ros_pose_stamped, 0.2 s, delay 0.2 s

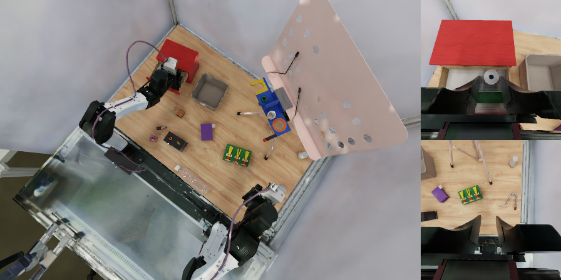R 222 -313 286, 74 0 -67, 1 -100 0, 36. L 467 320 117, 88 19 -43, 21 -98 0, 48. Camera 170 -107 1087, 13 8 -99, 60 -80 1
right_pose: {position: {x: 0.2220, y: -0.3127, z: 0.2864}, orientation: {x: -0.914, y: -0.003, z: -0.405, w: 0.001}}
right_gripper: {position: 0.0358}
left_pose: {position: {x: 0.4672, y: 0.3203, z: 0.1169}, orientation: {x: -0.840, y: -0.089, z: -0.533, w: 0.055}}
left_gripper: {position: 0.0484}

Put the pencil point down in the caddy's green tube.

right_gripper: {position: 0.0357}
left_pose: {position: {x: 0.4079, y: 0.2964, z: 0.1624}, orientation: {x: -0.847, y: -0.039, z: -0.529, w: 0.032}}
left_gripper: {position: 0.0488}
